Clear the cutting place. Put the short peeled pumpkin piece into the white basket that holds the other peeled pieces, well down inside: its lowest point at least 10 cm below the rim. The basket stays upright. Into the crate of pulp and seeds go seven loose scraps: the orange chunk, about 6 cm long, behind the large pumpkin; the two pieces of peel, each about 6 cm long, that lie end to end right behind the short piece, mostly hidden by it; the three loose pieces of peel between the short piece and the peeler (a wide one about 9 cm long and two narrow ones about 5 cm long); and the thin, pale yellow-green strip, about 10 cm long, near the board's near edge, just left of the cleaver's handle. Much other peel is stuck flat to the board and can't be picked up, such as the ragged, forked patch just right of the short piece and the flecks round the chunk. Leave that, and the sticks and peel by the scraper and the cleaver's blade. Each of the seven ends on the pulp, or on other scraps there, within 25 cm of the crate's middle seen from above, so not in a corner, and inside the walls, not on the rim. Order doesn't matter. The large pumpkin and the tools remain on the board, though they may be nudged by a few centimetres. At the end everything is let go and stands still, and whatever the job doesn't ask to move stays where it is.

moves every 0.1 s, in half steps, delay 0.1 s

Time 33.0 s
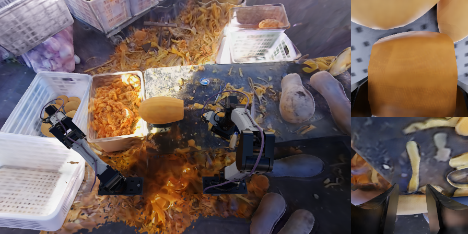C561 R561730349484599507542501591035 L320787378461591510528501596082

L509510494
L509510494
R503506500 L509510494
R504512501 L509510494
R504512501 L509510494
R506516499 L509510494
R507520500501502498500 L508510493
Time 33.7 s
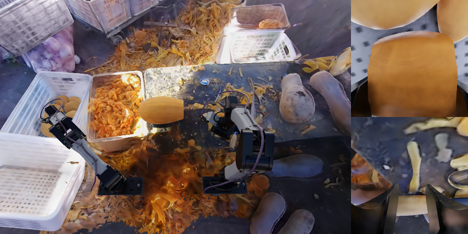C561 R561731348484599506542502591035 L320787378461591510528501596082

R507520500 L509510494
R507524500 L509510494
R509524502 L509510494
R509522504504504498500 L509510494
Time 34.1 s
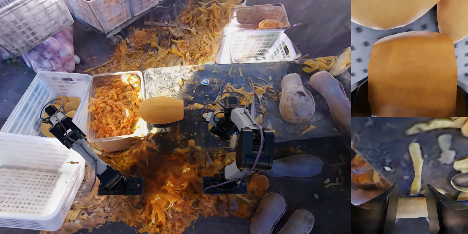C561 R561733348484599504542503591035 L320787378461591510528501596082

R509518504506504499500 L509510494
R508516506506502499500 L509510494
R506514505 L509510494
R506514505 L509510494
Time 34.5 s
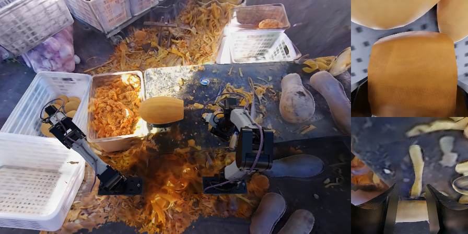C561 R561734348484599505542503591035 L320787378461591510528501596082

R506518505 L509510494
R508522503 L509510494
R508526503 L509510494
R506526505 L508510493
